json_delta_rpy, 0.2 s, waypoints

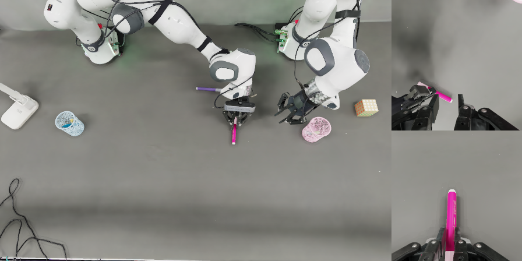R 438 177 26, 57 -6 -82, -11 -99 0, 14. L 456 341 173, 10 -39 -91, 88 47 -11, 29. Camera 832 34 1057, -34 -4 -94, -1 100 -4

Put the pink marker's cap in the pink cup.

{"right": {"position": {"x": 1.0, "y": -15.2, "z": 42.0}, "rotation": {"roll": 1.3, "pitch": 2.9, "yaw": -4.7}, "grip": 0.00}, "left": {"position": {"x": -0.1, "y": -37.6, "z": 10.5}, "rotation": {"roll": -3.9, "pitch": -1.0, "yaw": 0.6}, "grip": 0.40}}
